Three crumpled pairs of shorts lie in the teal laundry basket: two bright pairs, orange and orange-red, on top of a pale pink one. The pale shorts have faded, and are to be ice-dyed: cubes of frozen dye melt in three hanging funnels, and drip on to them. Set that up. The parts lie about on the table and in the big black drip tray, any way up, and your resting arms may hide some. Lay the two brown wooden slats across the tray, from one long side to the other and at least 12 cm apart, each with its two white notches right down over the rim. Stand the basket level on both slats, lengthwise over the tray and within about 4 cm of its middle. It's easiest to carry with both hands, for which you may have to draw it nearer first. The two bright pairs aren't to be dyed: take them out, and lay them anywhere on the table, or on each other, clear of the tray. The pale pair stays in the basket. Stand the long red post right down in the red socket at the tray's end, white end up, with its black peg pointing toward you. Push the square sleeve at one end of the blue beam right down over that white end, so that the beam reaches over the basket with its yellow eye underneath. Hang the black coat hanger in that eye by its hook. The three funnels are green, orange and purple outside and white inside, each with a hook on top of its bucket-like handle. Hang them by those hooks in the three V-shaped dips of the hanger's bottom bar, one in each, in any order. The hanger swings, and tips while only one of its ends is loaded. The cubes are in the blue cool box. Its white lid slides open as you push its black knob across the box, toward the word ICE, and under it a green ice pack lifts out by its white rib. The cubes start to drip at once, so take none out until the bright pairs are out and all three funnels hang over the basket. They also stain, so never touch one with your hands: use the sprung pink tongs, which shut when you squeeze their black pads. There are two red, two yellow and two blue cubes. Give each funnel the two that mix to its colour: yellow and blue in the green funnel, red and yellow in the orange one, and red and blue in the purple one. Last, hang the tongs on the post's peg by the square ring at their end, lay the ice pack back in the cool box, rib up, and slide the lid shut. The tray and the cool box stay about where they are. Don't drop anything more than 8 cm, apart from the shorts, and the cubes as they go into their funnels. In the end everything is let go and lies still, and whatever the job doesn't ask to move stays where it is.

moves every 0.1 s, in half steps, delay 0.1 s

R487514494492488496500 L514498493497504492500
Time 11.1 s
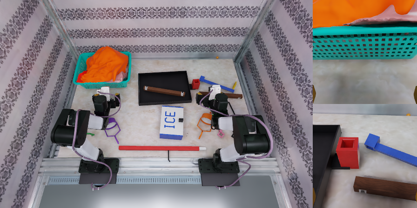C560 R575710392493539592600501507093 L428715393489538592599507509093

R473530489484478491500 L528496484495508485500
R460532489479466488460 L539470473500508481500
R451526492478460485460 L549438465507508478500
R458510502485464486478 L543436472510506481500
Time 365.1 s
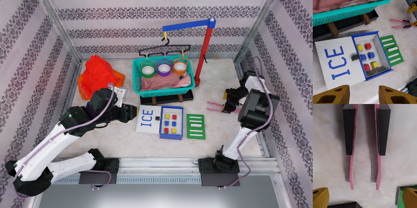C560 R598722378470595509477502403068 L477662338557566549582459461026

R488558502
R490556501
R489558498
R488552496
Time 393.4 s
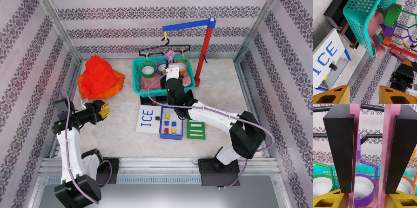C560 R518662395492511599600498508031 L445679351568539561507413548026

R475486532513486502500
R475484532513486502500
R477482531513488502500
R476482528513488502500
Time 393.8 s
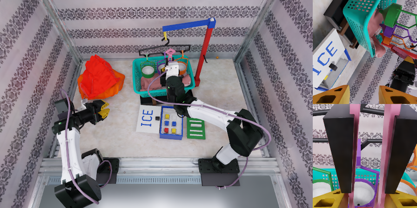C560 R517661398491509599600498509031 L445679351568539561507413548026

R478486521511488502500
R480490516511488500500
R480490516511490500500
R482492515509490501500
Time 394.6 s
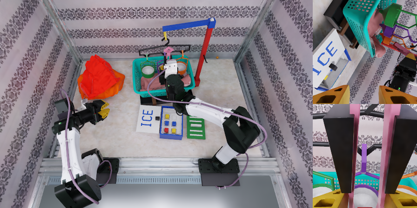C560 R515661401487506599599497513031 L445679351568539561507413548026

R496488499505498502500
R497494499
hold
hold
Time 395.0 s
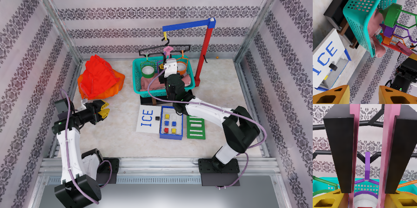C560 R514659401486503599599498514031 L445679351568539561507413548026

R500504500
R500504500
R500504500
R500504500
R500504500
R502504499
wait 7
R498512520498502501500
R496520536501502502500
R497522539
R501518538
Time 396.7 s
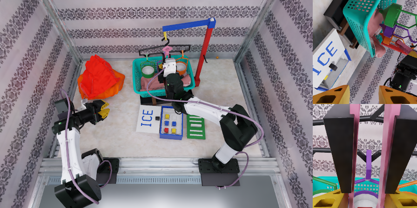C560 R513662404487505599599497513031 L445679351568539561507413548026

R498500530506502506500
R496488529510502509500
R497484520510500509500
R500488517509500507500
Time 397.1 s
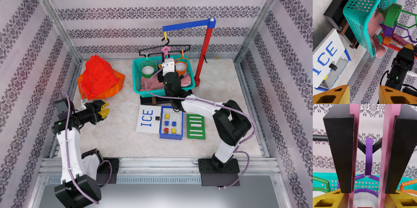C560 R513666408488506599599495512031 L445679351568539561507413548026

R502490516509500507500
R500492517507500508500
R498496518506500506500
R498494518506500506500
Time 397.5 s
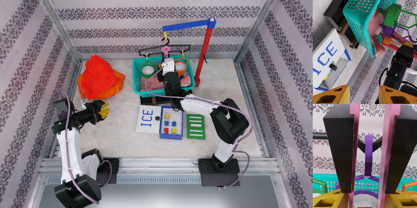C560 R513668410489506599599496512031 L445679351568539561507413548026

R499490515507500508500
R500486511507500508500
R501484508507498508500
R500482506507498508500
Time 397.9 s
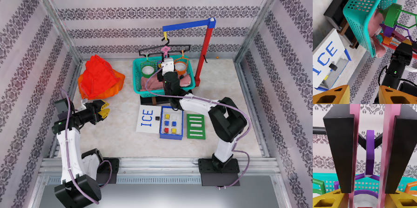C560 R513669411489506599599496511031 L445679351568539561507413548026

R500482506507500508500
R502484506506500506500
R501486504506500506500
R501490504
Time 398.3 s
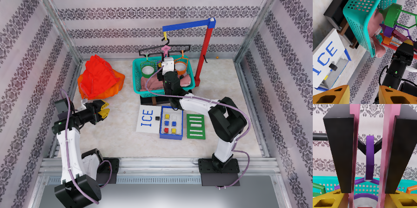C560 R513667412488503599599498512031 L445679351568539561507413548026

R501496502
hold
hold
hold
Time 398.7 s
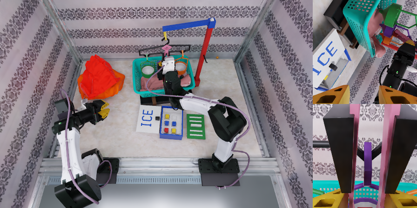C560 R513666412488501599599499512031 L445679351568539561507413548026

hold
R500502500499500498514
R500502500499500498510
hold
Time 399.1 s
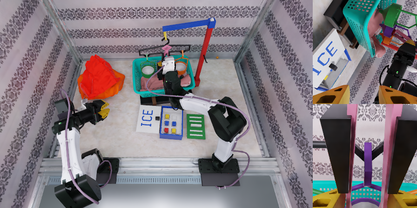C560 R513666412488501599599499512044 L445679351568539561507413548026

hold
R505498485497502497500
R511496471494506494500
R516484454492506494500
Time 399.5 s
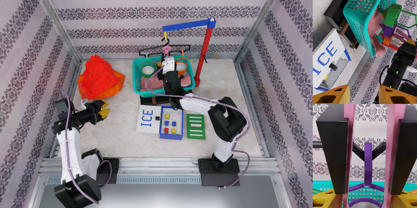C560 R513666412488502599599499512042 L445679351568539561507413548026

R523474439490508497500
R529470415489510498500
R537480400485516499500
R535502420484516497500
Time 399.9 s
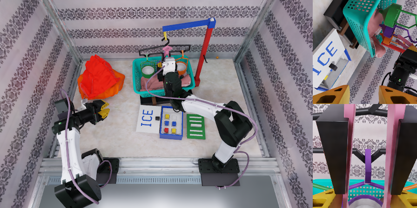C560 R513661405489503599599499511042 L445679351568539561507413548026

R535526420482516496500
R536544417478516493500
R535552403476516492500
R536546398479516495500
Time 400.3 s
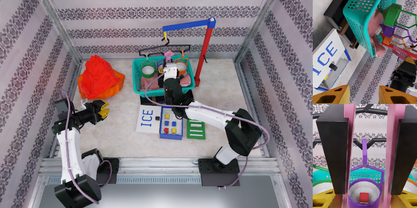C560 R515662394492509599600500508042 L445679351568539561507413548026

R543546400481520494500
R549552404482522492500
R546556403482520492500
R544556402484518491500
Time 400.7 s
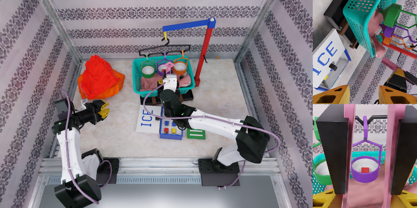C560 R515667378495517598600501505042 L445679351568539561507413548026

R540552405487516492500
R540558409488516491500
R539566414488516491500
R542558434490514491500
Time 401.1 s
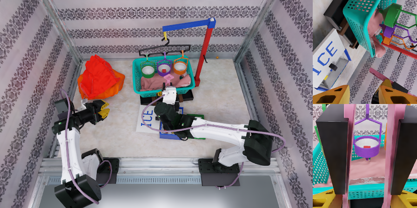C560 R513673365495523597600503504042 L445679351568539561507413548026

R558556449489518487500
R575558461486520486500
R585544464485522486500
R585526464485522486500
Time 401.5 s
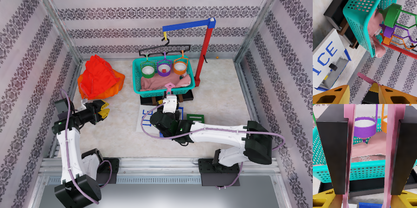C560 R515680360498529596600504500042 L445679351568539561507413548026

R580528467489520487500
R565528473494516489500
R555532476499512490500
R550530480500510487500
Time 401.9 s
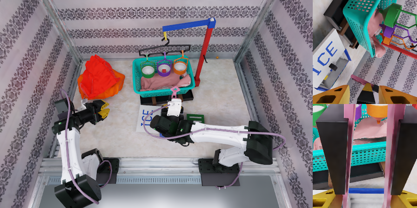C560 R521685357505537593600505493042 L445679351568539561507413548026

R547534483501508485500
R543532485502506482500
R540532486502504482500
R534530488503504484500
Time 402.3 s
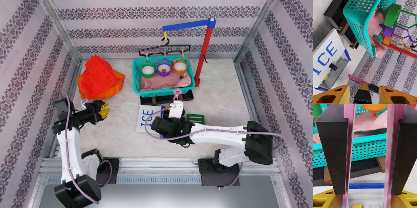C560 R524689356507538592600504491042 L445679351568539561507413548026

R530526489504504486500
R526526491504504486500
R526528491505504485500
R526526491505504485500
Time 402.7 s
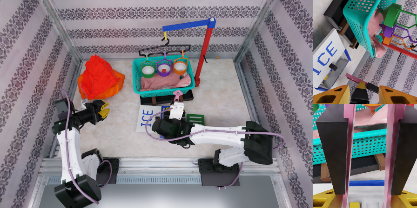C560 R524691356507538592600504491042 L445679351568539561507413548026

R528520490505504485500
R526512491505504485500
R529510492505504485500
R529510492505504483500
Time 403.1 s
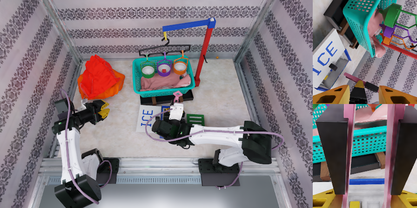C560 R524692356506538592599505491042 L445679351568539561507413548026

R528512490505504483500
R527506493504504486500
R521502495504504488500
R518500498503504490500
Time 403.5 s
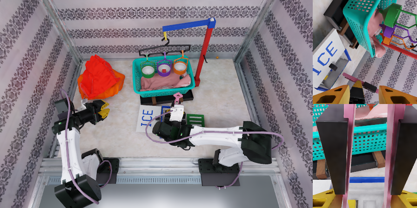C560 R526694355508536593600501491042 L445679351568539561507413548026

R514498497502502493500
R508500499
R504500499
hold
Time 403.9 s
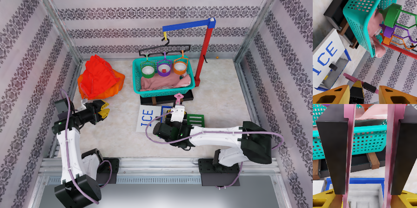C560 R527694355511535593599498489042 L445679351568539561507413548026

hold
hold
hold
hold
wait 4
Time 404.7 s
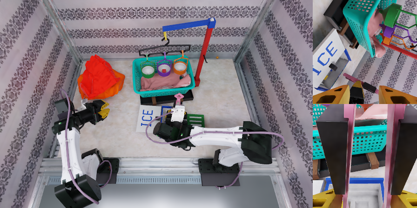C560 R528694355511535593599498489042 L445679351568539561507413548026

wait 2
R498512501
R496522499499500503500
R494532500
R490538501
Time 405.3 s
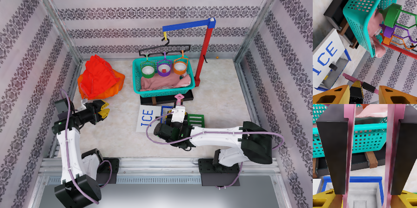C560 R528695354511535593599497489042 L445679351568539561507413548026

R488544502498500505500
R488548502
R486548503
R486548503
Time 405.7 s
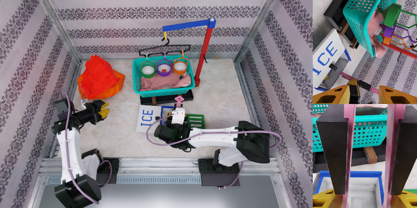C560 R529701354511536593599496489042 L445679351568539561507413548026

R484550503498500505500
R484548503498500505500
R484546502496500508500
R485542501496500508500
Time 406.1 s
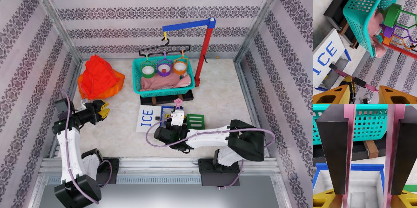C560 R529706354512536593599495489042 L445679351568539561507413548026

R485538501496500508500
R485532501498498507500
R487532500498498505500
R488534502496498506500
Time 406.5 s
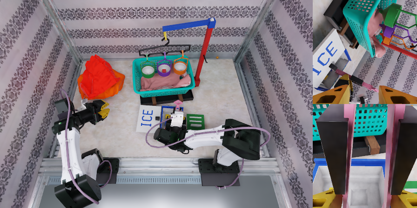C560 R528709354512536593599497489042 L445679351568539561507413548026

R488536502
R488536502
R490530501
R490524501
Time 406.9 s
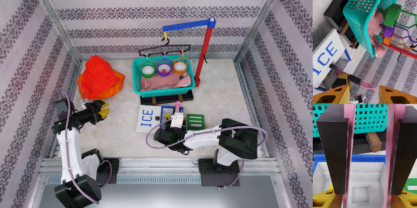C560 R528711354511536593599497489042 L445679351568539561507413548026

R492520501
R492522501
R492522501
R492522501
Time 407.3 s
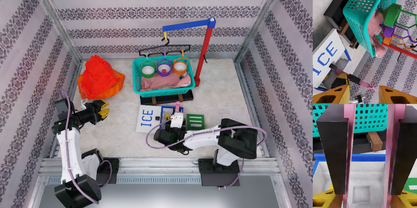C560 R528712354511536593599498489042 L445679351568539561507413548026

R494518500
R496508501
hold
hold
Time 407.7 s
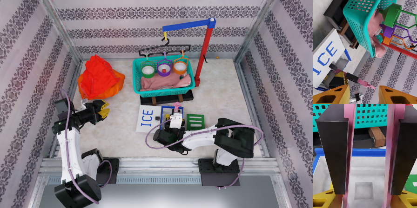C560 R527714354510538592599498490042 L445679351568539561507413548026

hold
hold
hold
R502500499501500497486
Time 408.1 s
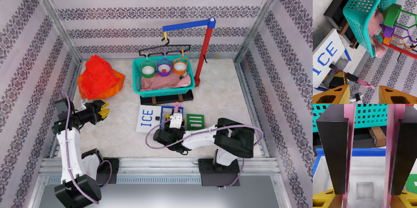C560 R526714354510538592600499490042 L445679351568539561507413548026

R502500499501500497486
R502500499502500499492
hold
hold
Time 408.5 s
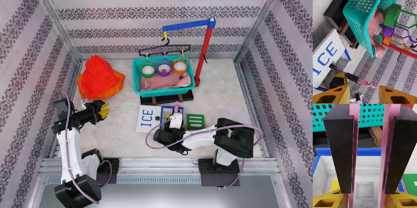C560 R527714354510538592600499490031 L445679351568539561507413548026

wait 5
R503492501499502496500
R504486501
R504478499
R502470499
